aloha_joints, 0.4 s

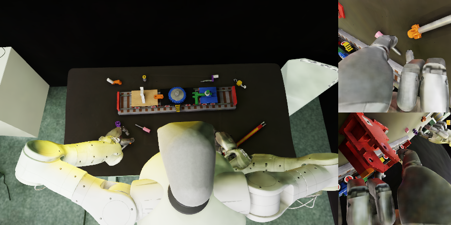R joints 44 -68 -14 124 -106 -55 -33, 275 -116 89, 32 75 -59, -92 38 -1, 54, tips -37 -64 203, -34 -126 203, -15 -76 99, 4 -80 92, 22 -87 79. L joints 119 -60 -79 121 -43 -39 -23, 314 246 43, 1 -53 -85, 73 58 -36, 31, tips -35 85 195, -33 123 194, -12 79 97, 5 80 91, 24 86 80. Camera 3 52 1301, 32 -1 -95, -7 -100 -1
[2.086, -1.043, -1.385, 2.116, -0.758, -0.673, -0.408, 0.32, -0.035, 0.085, 0.195, -0.033, 0.123, 0.194, -0.012, 0.079, 0.097, 0.005, 0.080, 0.091, 0.024, 0.086, 0.080, 0.770, -1.190, -0.245, 2.163, -1.849, -0.964, -0.576, 0.57, -0.037, -0.064, 0.203, -0.034, -0.126, 0.203, -0.015, -0.076, 0.099, 0.004, -0.080, 0.092, 0.022, -0.087, 0.079]

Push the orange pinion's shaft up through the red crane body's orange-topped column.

[2.086, -1.043, -1.385, 2.116, -0.758, -0.673, -0.408, 0.34, -0.035, 0.085, 0.195, -0.033, 0.123, 0.194, -0.012, 0.079, 0.097, 0.005, 0.080, 0.091, 0.024, 0.086, 0.080, 0.628, -1.174, -0.096, 2.142, -1.867, -0.925, -0.559, 0.59, -0.037, -0.065, 0.203, -0.033, -0.125, 0.202, -0.015, -0.076, 0.100, 0.004, -0.080, 0.092, 0.022, -0.087, 0.079]
